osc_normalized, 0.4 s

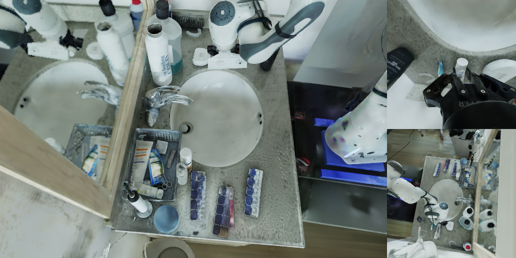R 473 -292 19, -11 -42 -90, 99 5 -14, 34. Camera 518 457 788, 5 -46 -89, -99 -12 0

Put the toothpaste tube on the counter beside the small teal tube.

[0.001, 0.004, -0.001, 0.000, 0.000, 0.000, 0.99]
